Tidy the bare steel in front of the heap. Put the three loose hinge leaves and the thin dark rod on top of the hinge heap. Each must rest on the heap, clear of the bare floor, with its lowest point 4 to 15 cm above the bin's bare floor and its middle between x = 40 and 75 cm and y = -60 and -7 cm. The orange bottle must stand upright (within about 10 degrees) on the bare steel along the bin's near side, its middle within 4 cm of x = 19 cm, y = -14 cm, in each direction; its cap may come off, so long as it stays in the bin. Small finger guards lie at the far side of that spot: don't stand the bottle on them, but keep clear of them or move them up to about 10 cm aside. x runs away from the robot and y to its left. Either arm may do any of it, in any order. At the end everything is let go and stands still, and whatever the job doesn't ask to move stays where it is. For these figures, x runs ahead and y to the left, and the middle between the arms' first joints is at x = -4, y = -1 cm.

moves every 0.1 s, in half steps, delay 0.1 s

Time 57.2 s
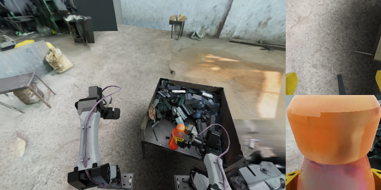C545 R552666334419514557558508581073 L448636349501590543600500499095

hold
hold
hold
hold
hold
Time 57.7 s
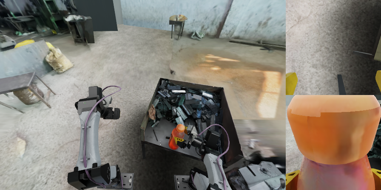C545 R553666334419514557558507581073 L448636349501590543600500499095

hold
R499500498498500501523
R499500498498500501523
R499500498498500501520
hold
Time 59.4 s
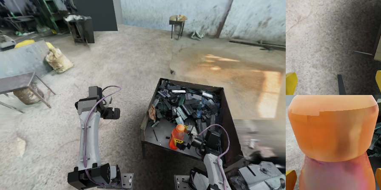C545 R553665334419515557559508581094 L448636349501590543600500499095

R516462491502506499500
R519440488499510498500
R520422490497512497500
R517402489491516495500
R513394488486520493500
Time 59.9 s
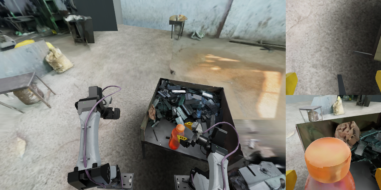C545 R558650334424515563565503576094 L448636349501590543600500499095

R504398490480526489500
R500406494475532486500
R493434503471534488493
R487454510470534491493
R487484521469536493488
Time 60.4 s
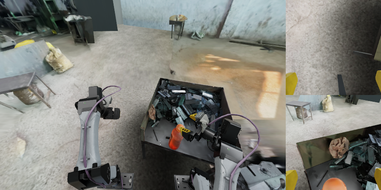C545 R554627332434525571572496569088 L448636349501590543600500499095

R488496529474540494492
R488504533477540492488
R490502539484542492492
R490500545490544491488
R487498553492544490492
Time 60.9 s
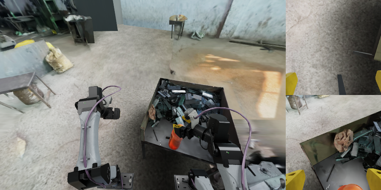C545 R544628332442541571578504562070 L448636349501590543600500499095

R481502560492546490485
R475500564492548490489
R462508565489552489479
R452514567489554489484
R448538562489554489479
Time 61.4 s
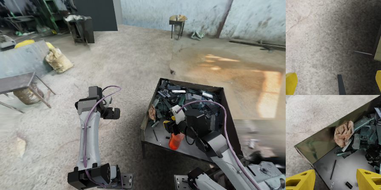C545 R531634339456557570586503551041 L448636349501590543600500499095

R448560558487554490487
R459586547491550493492
R465594540494544496500
R479606532497536499500
R485622526496528500500
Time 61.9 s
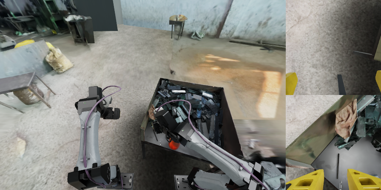C545 R520655344477572566594500533028 L448636349501590543600500499095

R494622522498522501500
R495616519499516503500
R497602519504512505500
R499596518505510507500
R499582520505508507500
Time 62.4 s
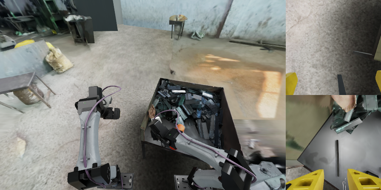C545 R521681343485579560596498527028 L448636349501590543600500499095

R497572519505508507500
R498552520507508508500
R498542520507506508500
R499522518509506505500
R499510518509506505500
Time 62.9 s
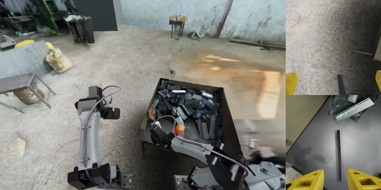C545 R521693344485580558597500526028 L448636349501590543600500499095

R500502515508506503500
R503502512507506501500
R506504510507506501500
R506506510506506500500
R507506508504506500500
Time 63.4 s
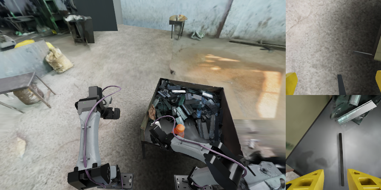C545 R520693345483579559597502526027 L448636349501590543600500499095

R507502508504504498500
R507500506
R503498503
hold
hold
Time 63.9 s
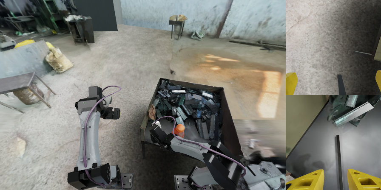C545 R521694346484578561597501524027 L448636349501590543600500499095

hold
hold
R502518506
R505534513
R505546517
R501544517
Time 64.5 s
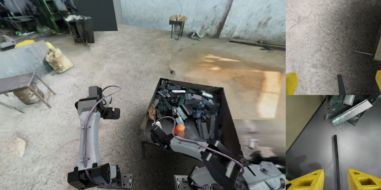C545 R523698347487579561598499522027 L448636349501590543600500499095

R493530514502494504500
R487512512502494506500
R487510510502494506500
R488510507502494506500
R490518502502494504500
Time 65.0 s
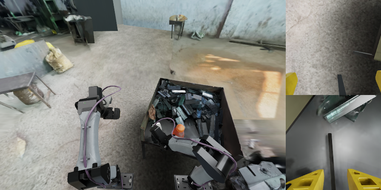C545 R523703349486578561598500522027 L448636349501590543600500499095

R493514499499494503500
R492512501499494503500
R490512502499494503500
R490514502
R493516499
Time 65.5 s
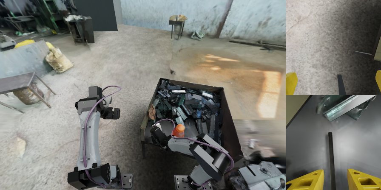C545 R523706349486578561597500523027 L448636349501590543600500499095

R493508499
R495508498
R496508495
R496508495
R496508495
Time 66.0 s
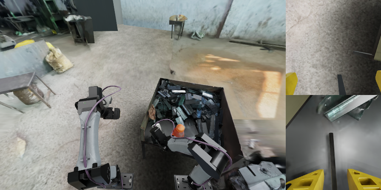C545 R522706349485577562597500523027 L448636349501590543600500499095

R496508495
R498508494
R498506494
R500508496
R500506496
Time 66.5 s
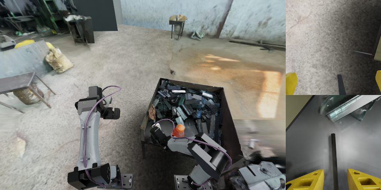C545 R522706349484577562597501524027 L448636349501590543600500498095

R502506495
R502506495
R502506495
R502506495497500499473
R502506495497500499473
R504506494499500498489
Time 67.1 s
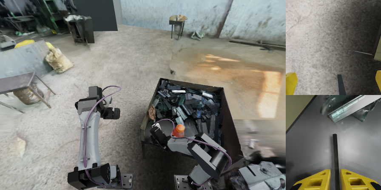C545 R522706350483577562597501524005 L448636349501590543600500498095

R504506494
R504506494
R505506496
R505506496
R505506496
R504506494
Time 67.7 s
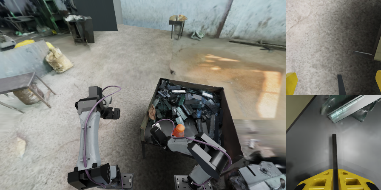C545 R522706350483576562597501524005 L448636349501590543600500498095

R504506494
R504506494
R505506496
R505506496
R505506496
R504506494
R505506496
R505506496
R505506496
R504506494
R504492494497502497508
R506478493498504496500
R506454493499510498500
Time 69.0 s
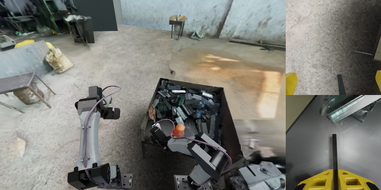C545 R522706349483577562597501524005 L448636349501590543600500499095

R505428496502514499500
R501398502510518503500
R495368515518522508500
R494344522526528511500
R496334523528532510500
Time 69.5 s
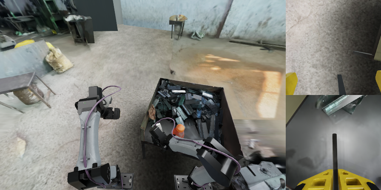C545 R524696345491580559598498518006 L448636349501590543600500499095

R505330522527536508500
R513328521527538508500
R536342552526542506500
R559358580526546506500
R576396612524544505500
